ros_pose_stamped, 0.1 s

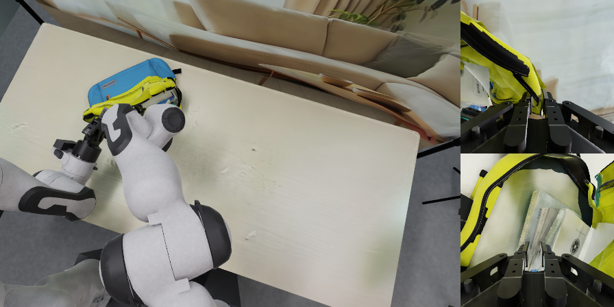R 594 227 45, 18 57 -80, 26 76 59, 17. L 527 292 185, 96 -19 19, -21 -8 97, 14. Camera 324 -178 1003, 23 7 -97, 28 -96 0
right_pose: {position: {x: 0.5940, y: 0.2268, z: 0.0453}, orientation: {x: 0.157, y: 0.937, z: 0.309, w: 0.046}}
right_gripper: {position: 0.0172}
left_pose: {position: {x: 0.5274, y: 0.2918, z: 0.1853}, orientation: {x: 0.514, y: 0.372, z: 0.527, w: 0.565}}
left_gripper: {position: 0.0137}

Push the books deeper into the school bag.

right_pose: {position: {x: 0.5973, y: 0.2364, z: 0.0434}, orientation: {x: 0.156, y: 0.940, z: 0.300, w: 0.043}}
left_pose: {position: {x: 0.5271, y: 0.2884, z: 0.1845}, orientation: {x: 0.515, y: 0.373, z: 0.524, w: 0.566}}
left_gripper: {position: 0.0000}
